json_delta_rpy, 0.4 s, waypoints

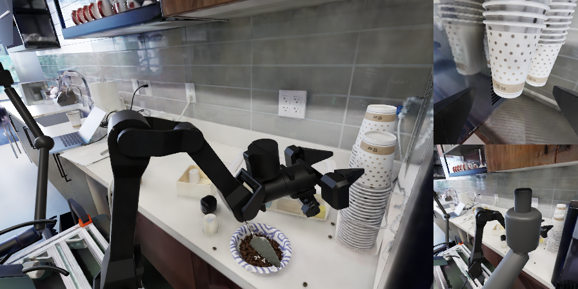R 438 -241 251, 79 -59 17, 61 79 -4, 86. Camera -52 -325 493, 68 62 -40, 66 -75 -6

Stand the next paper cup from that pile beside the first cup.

{"arm": {"position": {"x": 68.9, "y": -52.7, "z": 3.1}, "rotation": {"roll": 0.3, "pitch": -0.2, "yaw": 0.0}}}
